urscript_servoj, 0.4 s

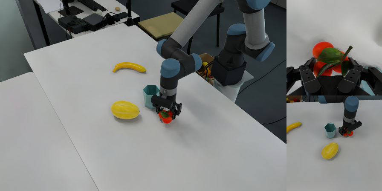R joints -170 -59 99 -130 -90 -27, 587 238 41, 0 0 -100, 61 -80 0, 70. Camera 1035 926 955, -31 -65 -70, -90 43 0
servoj([-2.9695, -1.0254, 1.7253, -2.2693, -1.5721, -0.4781])
rq_move(46)

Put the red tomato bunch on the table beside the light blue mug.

servoj([-2.9699, -1.0040, 1.7374, -2.3041, -1.5723, -0.4785])
rq_move(1)
